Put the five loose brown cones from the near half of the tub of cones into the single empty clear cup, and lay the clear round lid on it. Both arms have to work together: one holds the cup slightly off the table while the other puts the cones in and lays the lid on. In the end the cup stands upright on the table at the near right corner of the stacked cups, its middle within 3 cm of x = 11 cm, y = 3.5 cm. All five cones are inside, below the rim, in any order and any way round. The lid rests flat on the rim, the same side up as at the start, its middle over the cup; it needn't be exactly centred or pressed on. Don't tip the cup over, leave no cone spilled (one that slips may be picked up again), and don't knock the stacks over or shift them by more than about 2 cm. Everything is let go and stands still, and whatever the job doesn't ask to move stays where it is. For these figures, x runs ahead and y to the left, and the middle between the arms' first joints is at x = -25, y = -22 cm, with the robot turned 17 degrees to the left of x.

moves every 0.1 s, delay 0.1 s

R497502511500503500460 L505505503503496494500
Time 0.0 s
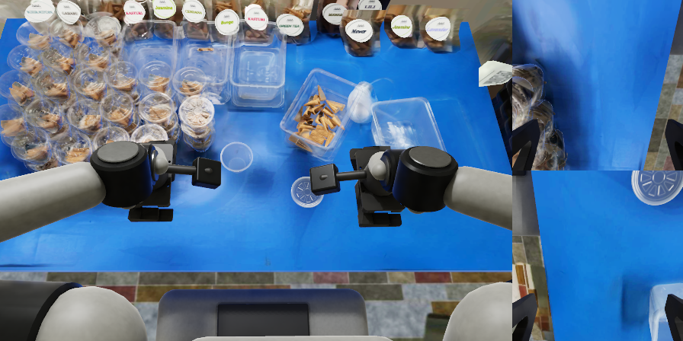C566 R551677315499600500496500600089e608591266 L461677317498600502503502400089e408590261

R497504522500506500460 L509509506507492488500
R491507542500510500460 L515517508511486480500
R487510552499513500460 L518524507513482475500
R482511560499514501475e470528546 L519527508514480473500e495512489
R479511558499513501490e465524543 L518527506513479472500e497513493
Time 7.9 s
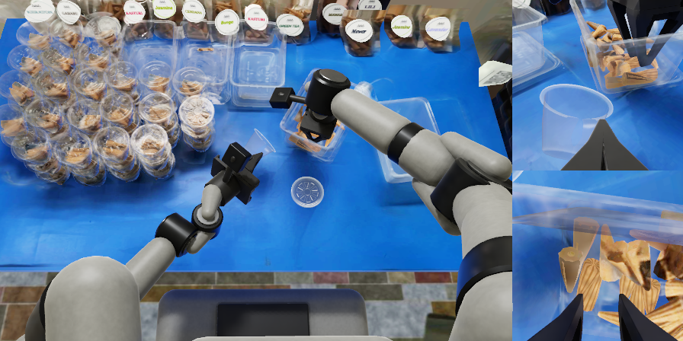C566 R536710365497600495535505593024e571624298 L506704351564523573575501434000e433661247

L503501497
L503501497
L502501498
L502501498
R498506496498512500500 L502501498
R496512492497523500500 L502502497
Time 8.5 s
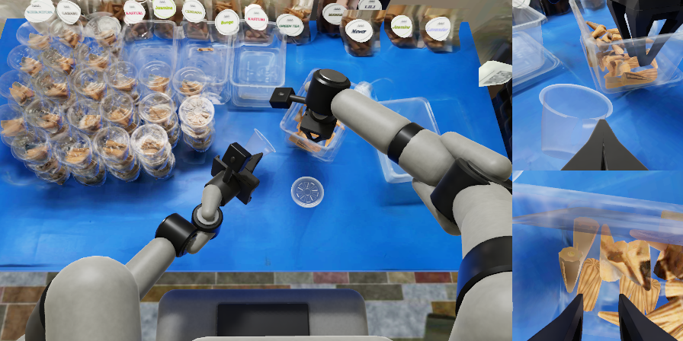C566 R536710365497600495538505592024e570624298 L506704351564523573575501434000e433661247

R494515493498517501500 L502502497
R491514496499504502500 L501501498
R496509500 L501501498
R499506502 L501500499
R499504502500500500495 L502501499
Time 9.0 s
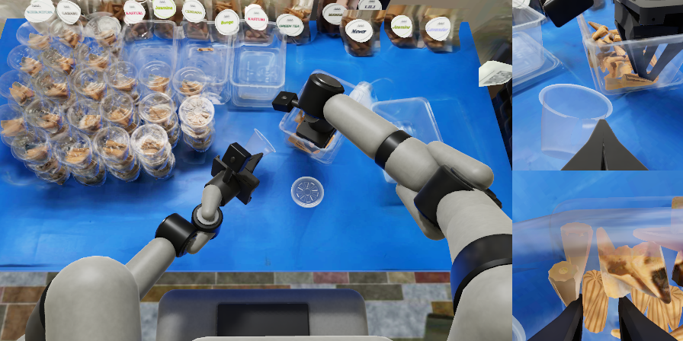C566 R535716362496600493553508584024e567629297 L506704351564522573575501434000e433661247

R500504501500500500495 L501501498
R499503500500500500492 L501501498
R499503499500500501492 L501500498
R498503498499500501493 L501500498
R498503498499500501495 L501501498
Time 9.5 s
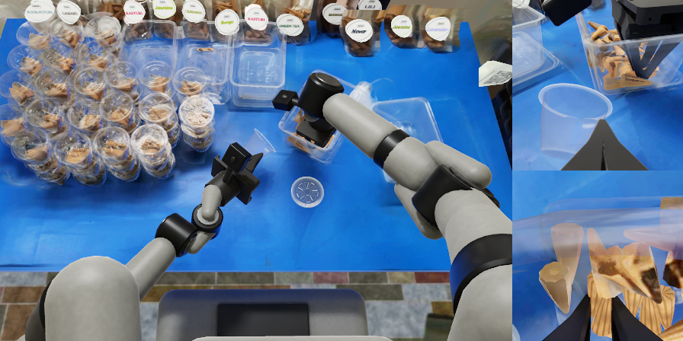C566 R536716363497600494553507584013e567629298 L506704351564522573575501434000e433661247

R498503498500500501495
R499503499500500500495
R498503498499500501506 L501500498
R499491498 L501500498
R501479499
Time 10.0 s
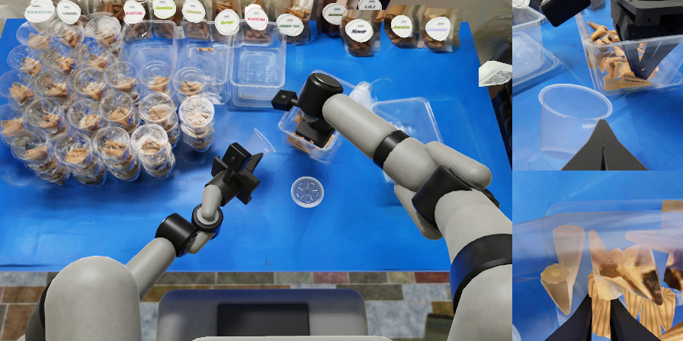C566 R535716363496600494553507585012e567628298 L506704351564522573575501434000e433661247

R500461500 L502496499494501506500
R502450504 L503490499489502511500
R505447503501499499500 L502481504483502518500
R508449501501498499500 L498478509479502524500
R526464493501492501500 L498481512478504527540
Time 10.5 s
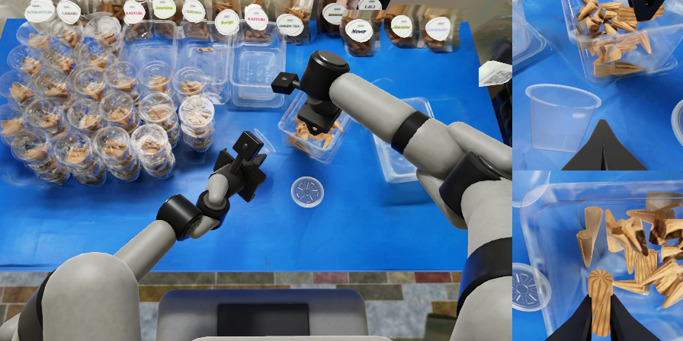C566 R534697362496600494551508586012e574619297 L508703350560549563573500431000e430656254

R542478487502485502500 L498487515478504527540
R549492483501485501500 L500493515477503526540
R545496484501489500500 L501494515477503525540
R527495490501491501500 L503493514479504523540
R515496493501493502500 L505491513480504522526
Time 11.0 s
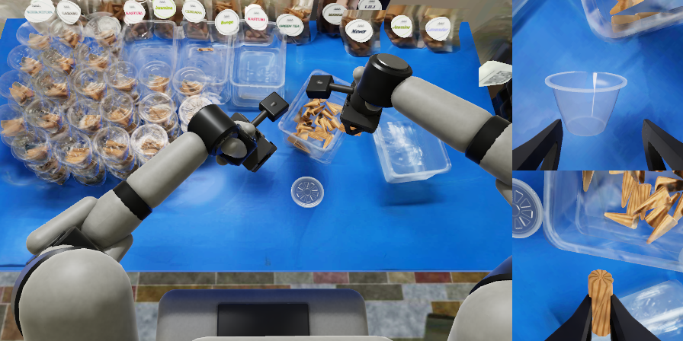C566 R552688357495600496532505595012e592609289 L504702354528592528568502427064e440643281

R507498496500497501500 L505492511483503518509
R502499498 L504491511487503515500
L502493508491502511500
L501494506494502509500e530463516
L502495503497501504500e517477509
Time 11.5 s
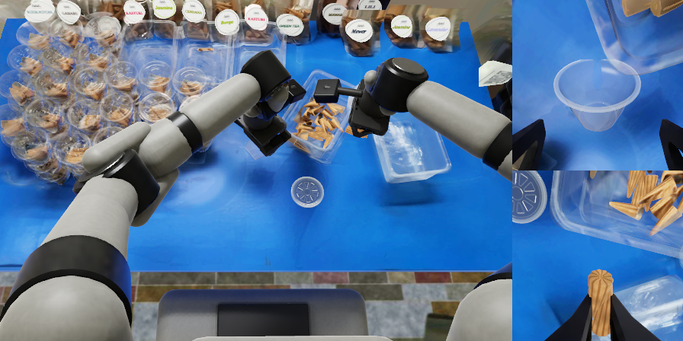C566 R554688355493600497527505596012e595607286 L504701358503600501565499424081e459625300

L503495503
L502496502
L502498501
L501498501
L502498500
L501498501
hold
L501498501
L501498501
L502498501
L501498501
L501498501
L502498501
L502498501
L501498501
L501498501
L501498501
L501498501
L501498501
L501498501
hold
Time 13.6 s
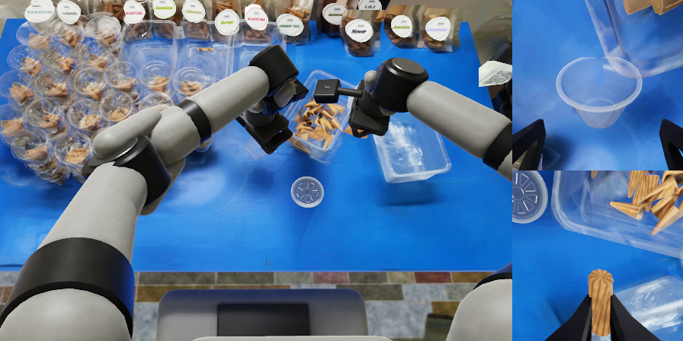C566 R554688355493600496527505596012e595607286 L504700358500600500565500424081e462619302

hold
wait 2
L501510500
L501520500501500499500
L500527499
L500531496501500499500
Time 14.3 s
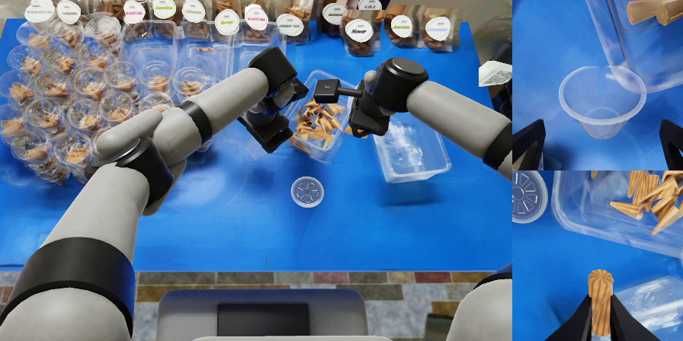C566 R554688355493600496527505596012e595607286 L505703359502600501565499424081e463620302

L499525497
L500519497e507502499
L498511499500500502495e507498501
L499504499500501502495
L501499501501501501492
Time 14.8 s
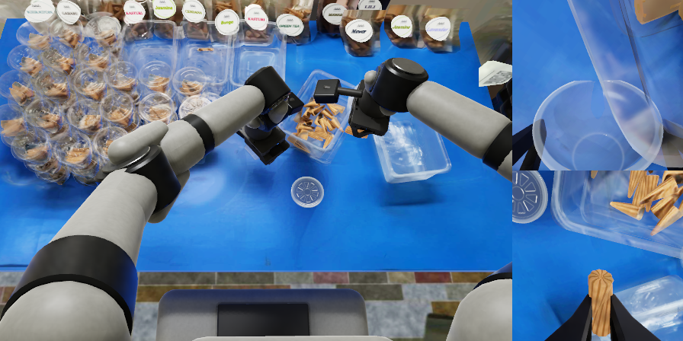C566 R554688355493600496527505596012e595607286 L505713358503600501565499424078e465623301

L500499500500500501492
L499500500501500501492
L499500500501500501492
L498501500500500501492
L497501499500500501492
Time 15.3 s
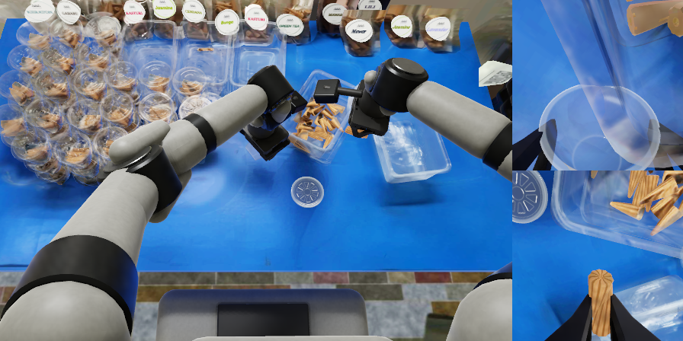C566 R554688355493600496527505596012e595607286 L506712359504600502564499423062e466623301

L497502499500500501492
L497502499500500501495
L497502498500500501495
L498493499504499496506
L498483499509499491500
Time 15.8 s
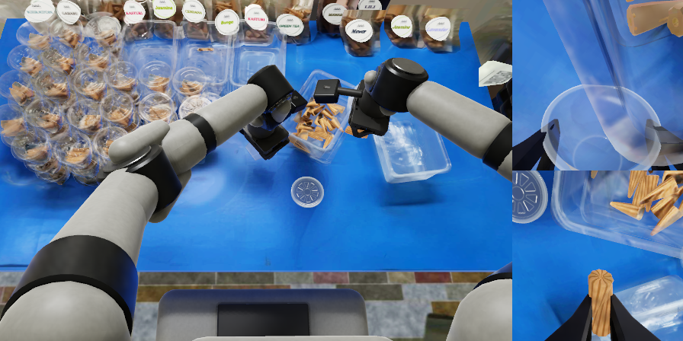C566 R554688355493600496527505596012e595607286 L507711359506600503564499423060e463624299

L494485496516497484500
L490495491520496479500
L489508483520496477500e434532452
L489514481520496477500
R487501499499497501500 L494512482522496475500
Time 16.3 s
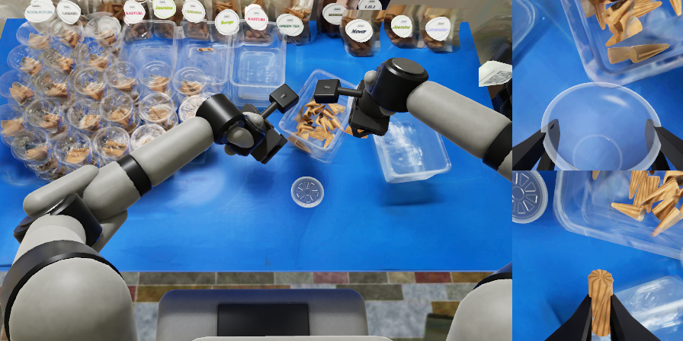C566 R554688355493600496527505596012e595607287 L510702358540584536566501425060e438635285

R475502497499495502500 L496511481522497475500
R458504496498493504500 L495513480520497477500
R450504495498492504500 L497511482519497479500
R446505494498491504500 L500509485515498482500
R449505494498491504500 L500511486511499485500e508526471
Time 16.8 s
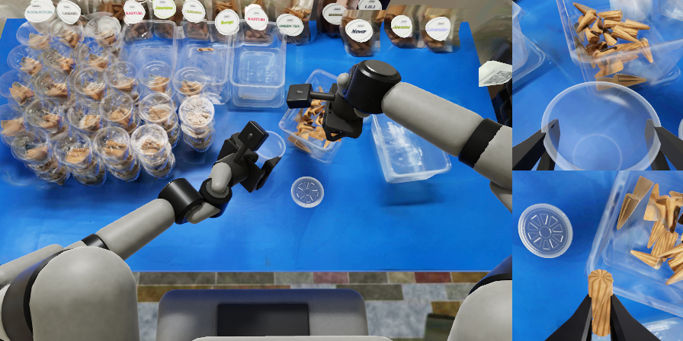C566 R538689353488599492518510598012e590610290 L510702353565540564570501429060e426646265

R450505495499492504500 L501508490508499490500e509521479
R450505495499492504500 L503506491506499493500
R454506494498492503500 L505504493503500496500
R460505495498493503500 L502505496
R471503497499494502500 L500503498
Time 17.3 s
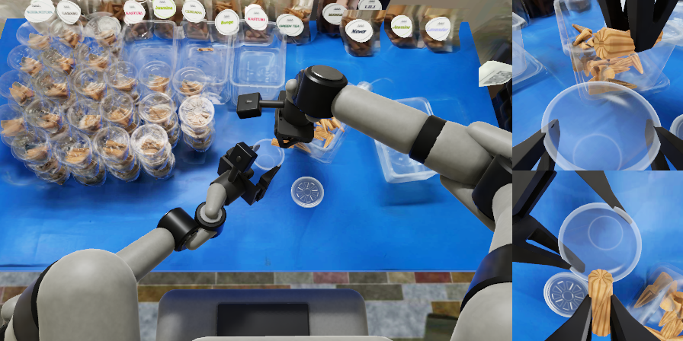C566 R515691350483598487504514599012e579615296 L510704350569522569571500430060e429654257

R479502498500496501500 L501502498
R490502499 L502503497
R497502500 L502503497
R501502500 L502502497
R502502500 L502503497
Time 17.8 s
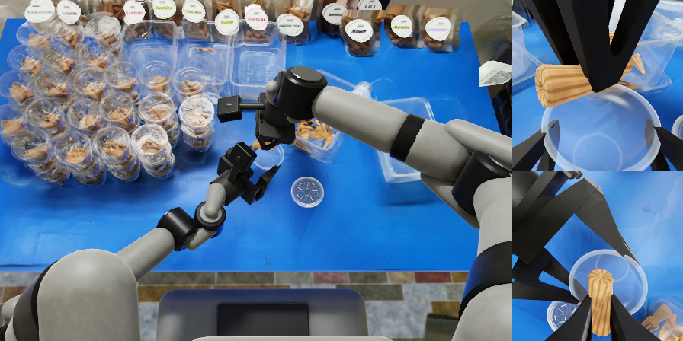C566 R508692349482597486500514599012e575617298 L510704350569522569571500430060e429654257

R502502501 L501503497
R501502501 L501503497
R502502501 L501503497
R501502500 L502503497
L501503497
L501502498
L501502498
L501502498
L501502498
L501502498
L501502498
L501501499
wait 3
L500506500
L500511500
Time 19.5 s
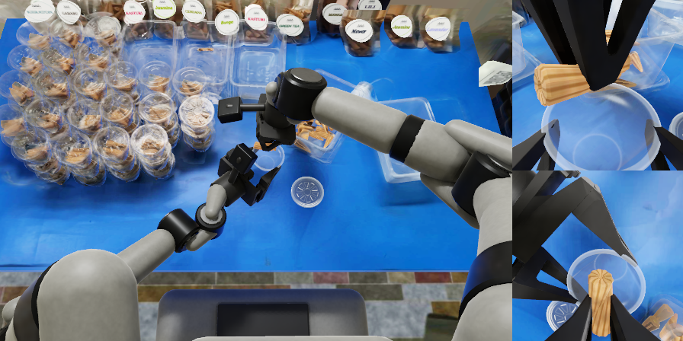C566 R508692349483597486499514599012e575617298 L511705350569522569571500430060e429654257

L500513499
L500511500
L500506501
L499503501
L499501500500500500514
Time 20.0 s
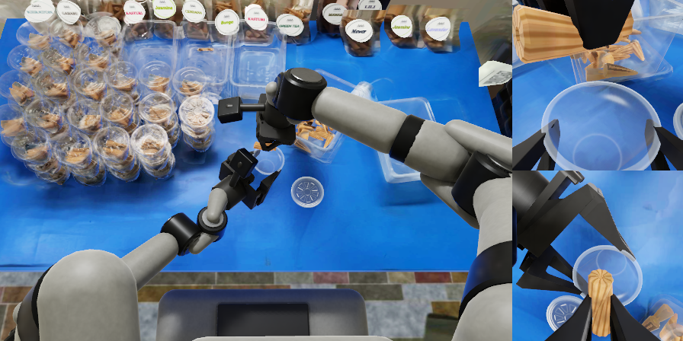C566 R508692349483597486499514599012e575617298 L511709350569523569571500430060e432656257

L499501500499500500511
L499501500499500500507
hold
L498501500
hold
L498504501
L497507502
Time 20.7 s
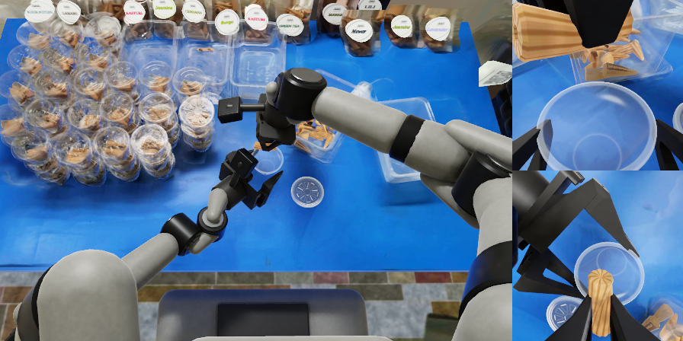C566 R508692349483597486499514599012e575617298 L511709349569523569571500429070e432656257

L496507502500500500495
L499502501500500500495
L501499500501500500492
L500499500501500500492
L500499500500500500492
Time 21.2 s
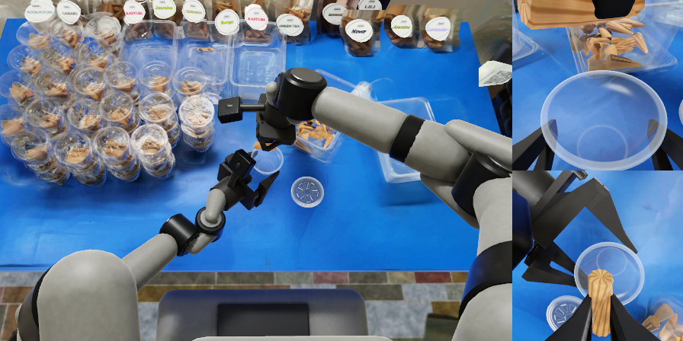C566 R508692349483597486499514599012e575617298 L510711350569523569571500429061e433657257

L500499501500500500492
L499500500500500500492
L499500500500500500492
L500500500500500500495
L500500500500500500495
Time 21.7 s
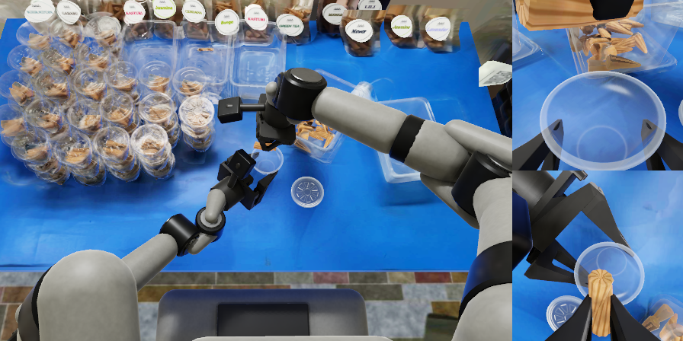C566 R508692349483597486499514599012e575617298 L510711350569523569571500429055e432657257

L499492501500500500506
L499485501
L499483501
L497487501
L498493500
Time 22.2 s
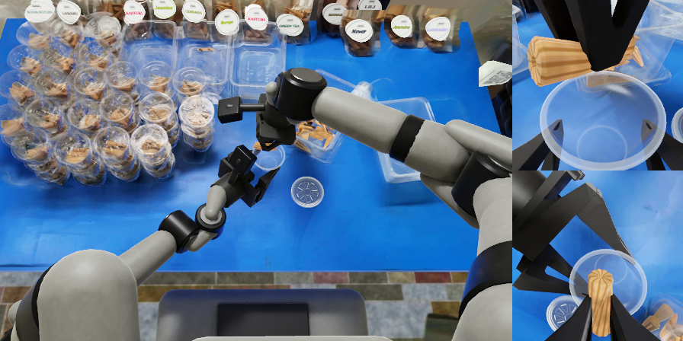C566 R508692349483597486499514599012e575617298 L511706350569523568570499429055e431655256

L498497501
L498500501
hold
hold
hold
hold
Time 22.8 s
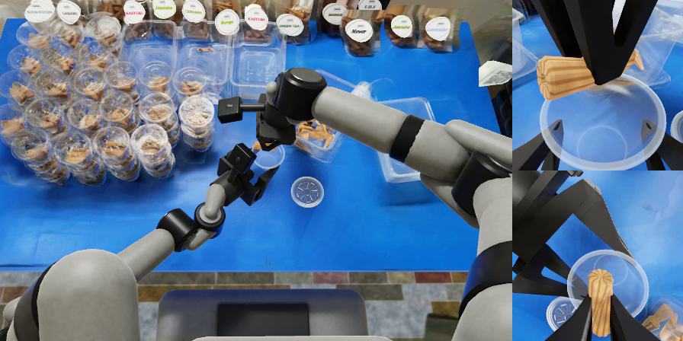C566 R508692349483597486499514599011e574617298 L510705350569523569571499429055e429654257

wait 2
R501507500
R502514500
R502519500
R501521500
R500518500
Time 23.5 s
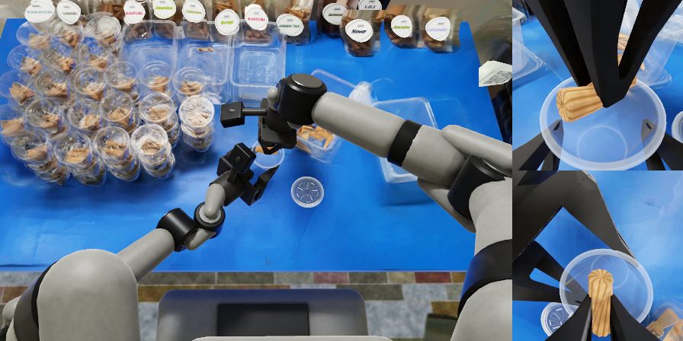C566 R509697349483597486500515599012e574619297 L510705350569523569571499429055e429654257

R500516499
R499510500500499501514
R499505500500499501508
hold
R499498501
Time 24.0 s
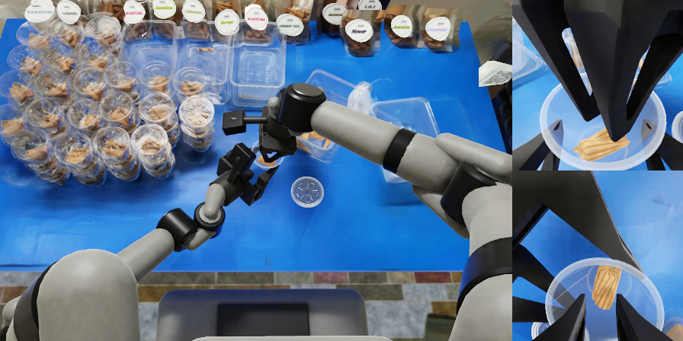C566 R509703348483597485500515599020e573622297 L510705350569523569571499429055e429654257

R498487501
R498476501
R511469510501505498495
R528472517501512495495
R546483527501519492493
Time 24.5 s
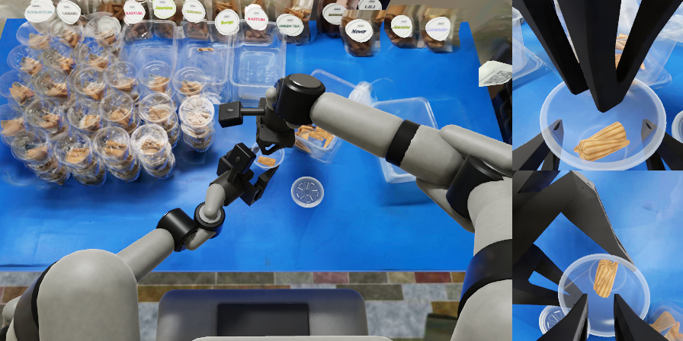C566 R510695350484598487502514599016e574618298 L510705350569523569571499429055e429654257

R552490533501522492494
R555495534500523492495
R554496532501522491495
R540509525501517493495
R521523518501511496500
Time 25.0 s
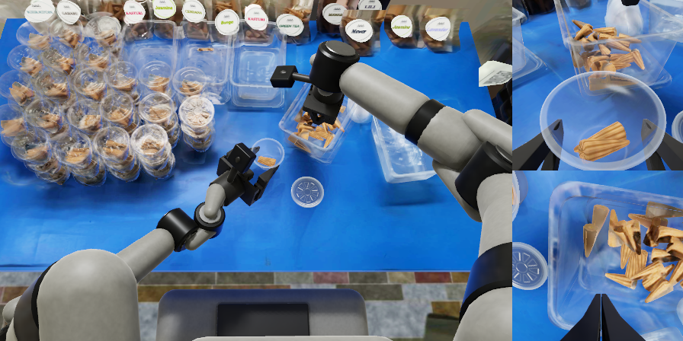C566 R536693365495600492539509591000e574615299 L510705350569523569571499429055e429654257

R505533507500504499500
R498535500
R496524500500500501506
R497515502
R498506503
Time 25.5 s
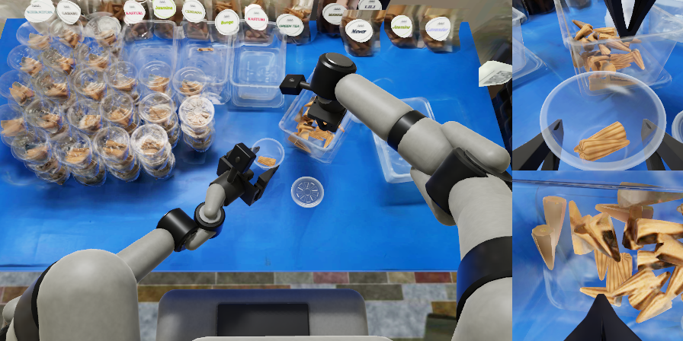C566 R540707368498600492546509588000e568621300 L510705350569523569571499429055e429654257

R498501504
R499499503
R499498503
R500498503
R500498502
R499498503
R500499502
R500499502
R500498503
R500498502
R499498503
R500498503
R500498502
R500498503
R500498502
R500498502
R500498503
R499498503
R500498502
R500498502
R500498502
R499498502
R499498502
R500499502
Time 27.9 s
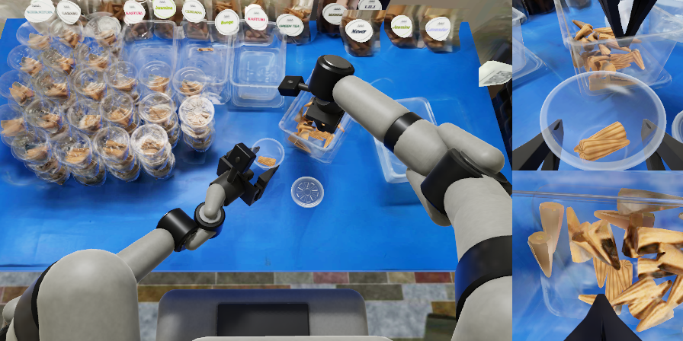C566 R539708368497600492546508589000e567622300 L510705350569523569571499429055e429654257

hold
hold
hold
R496508501500502501500
R492516502500504501500
R492519499
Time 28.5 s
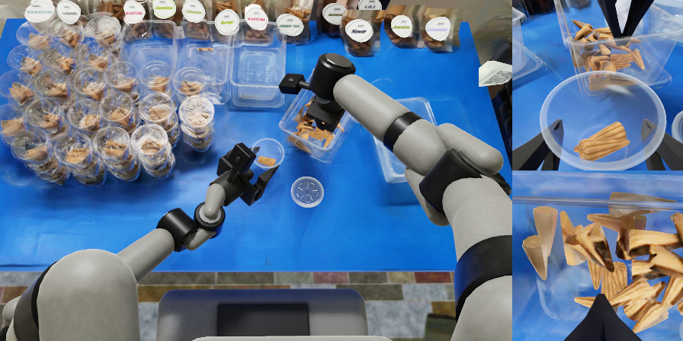C566 R539709369496600493548508587000e566623300 L510705350569523569571499429055e429654257

R492517497
R497511499
R501509500
R500508497
R499509493
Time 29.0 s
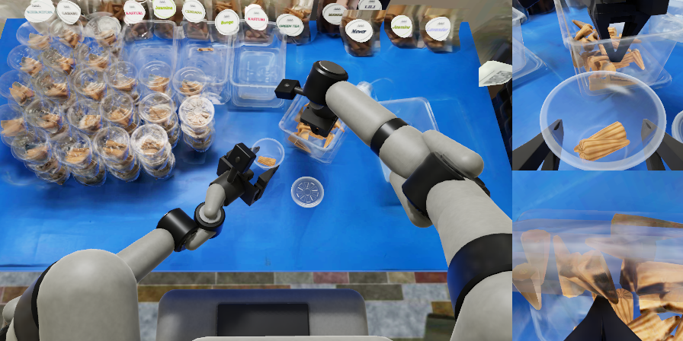C566 R537714370496600494549508587000e563626300 L510705350569523569571499429055e429654257

R498509489
R497509486
R498509484
R500508484
R501502486
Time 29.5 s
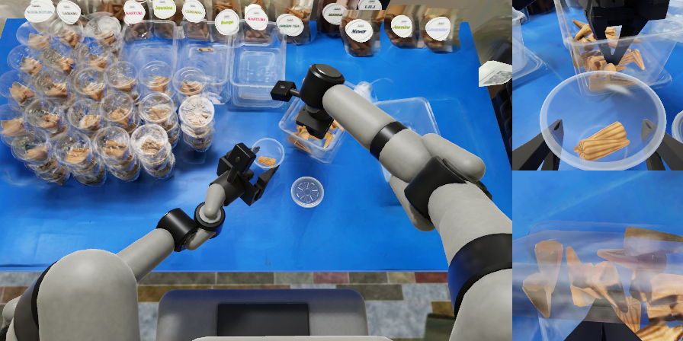C566 R535714369495600496548506588000e564627299 L510705350569523569571499429055e429654257

R502495488
R505491494498501499516
R506487500499501499516
R505490501500501499513
R502496498
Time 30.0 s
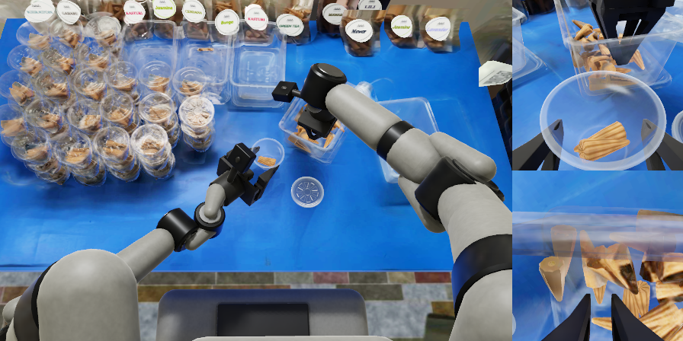C566 R536711367496600495549507587015e567626299 L510705350569523569571499429055e429654257

R502501496
R502502496
R502502496
R502502496
R502501496
R502502496
R501501498
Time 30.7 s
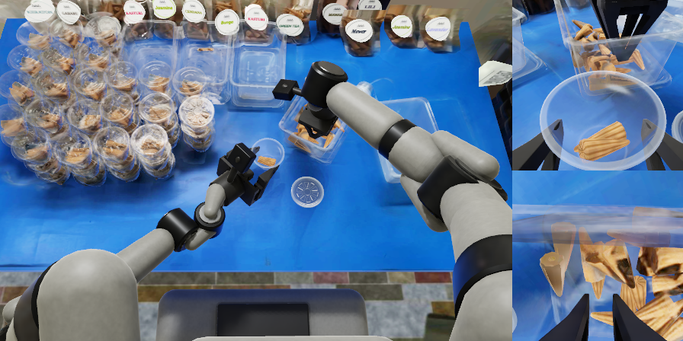C566 R536710367496600495549507587016e567625299 L510705350569523569571499429055e429654257

R501500498
hold
R500501498
R500501498
R500501498
R500500498
R500500498
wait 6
R498506500
R497512500
R499515500
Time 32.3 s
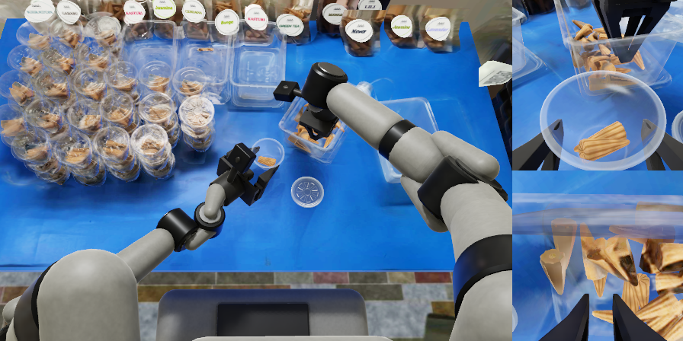C566 R537711365497600493550507586016e567625299 L510705350569523569571499429055e429654257

R496513502
R498508505
R499506505
R498503504501499500495
R499503502501499500495
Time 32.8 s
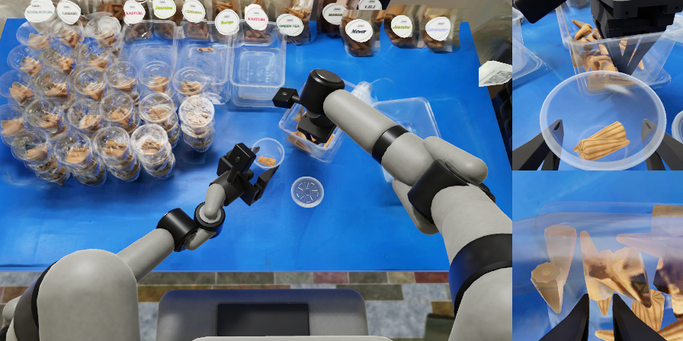C566 R536716365497600493550508586015e565627299 L510705350569523569571499429055e429654257

R499503501501499501494
R499503501500500501495
R498503501500500501495
R500503501500500500495
R500503500501500500495
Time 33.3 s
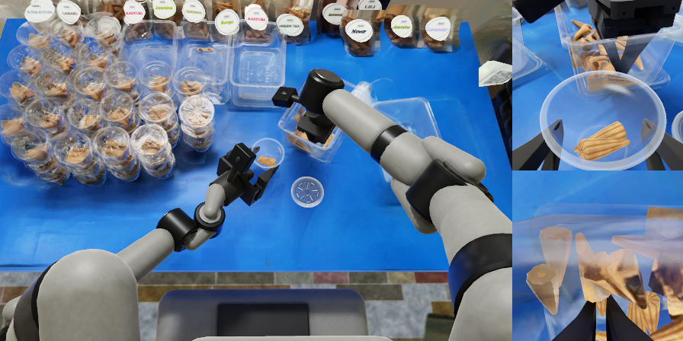C566 R536716366496600493550508586006e564627299 L510705350569523569571499429055e429654257

R500503500501500500495
R500491500500499500506
R499479500
R501463502
R503452505
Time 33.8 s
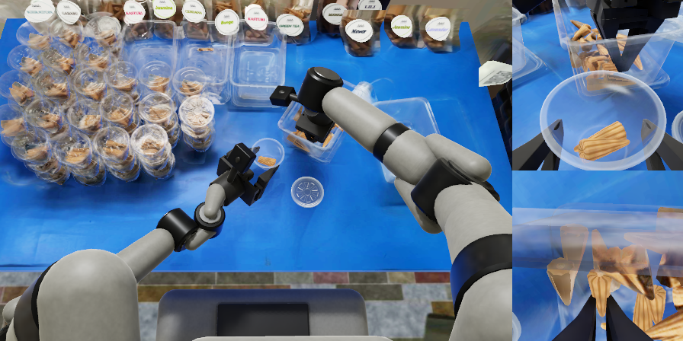C566 R535711365496600492549509587006e566625299 L510705350569523569571499429055e429654257

R501450503501499500500
R498452500501497501500
R479470489501488504500
R463487479500480507500
R455502472499476509500
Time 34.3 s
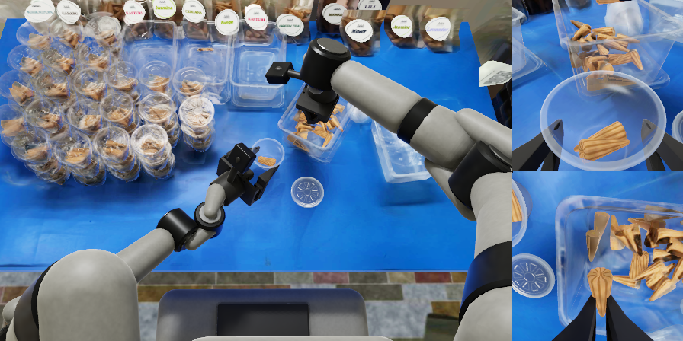C566 R529691362493600493539509592006e573615299 L510705350569523569571499429055e429654257

R456503473499477509500
R466502479499481508500
R471502482499484507500
R480502488500489504500
R486502491500492503500
